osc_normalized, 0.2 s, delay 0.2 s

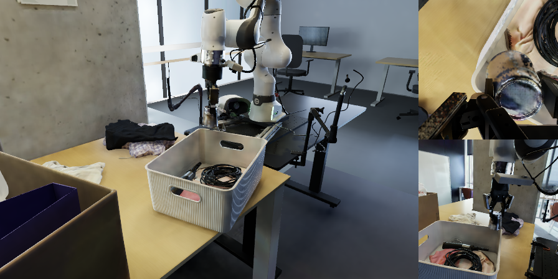R 522 131 246, 4 2 -100, 62 78 4, 52. Camera 1241 858 565, -64 -66 -40, -72 70 0

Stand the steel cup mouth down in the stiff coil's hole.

[0.127, 0.230, -0.089, -0.002, 0.001, 0.005, 0.72]
